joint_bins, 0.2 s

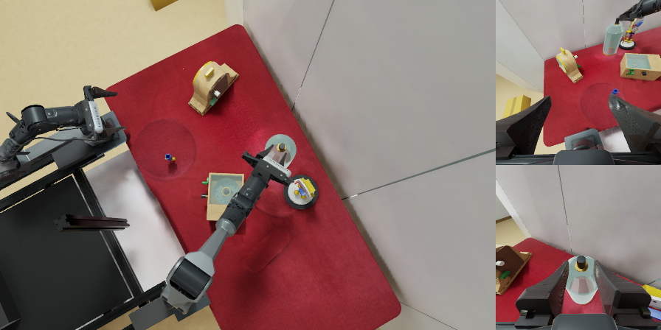R joints 28 105 -63 -1 -15 -2, 473 -65 220, 81 44 -39, 48 -88 0, 41. L joints 3 0 -28 -9 67 17, 100 272 265, 82 -12 -57, -23 -96 -13, 100. Camera 283 -223 1397, 8 14 -99, 88 -48 0

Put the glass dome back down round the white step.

128 133 122 128 129 128 106 128 128 128 128 128 128 255
